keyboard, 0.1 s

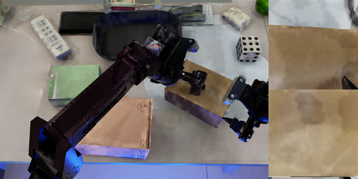R 231 743 312, -50 76 42, 53 -11 84, 76. L 113 720 379, 58 80 14, 73 -44 -53, 88. Camera 851, -4 89 45, 100 4 0

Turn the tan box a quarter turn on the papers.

R> a5 r1 s10 e4 x1 L> a1 f3 s5 e2
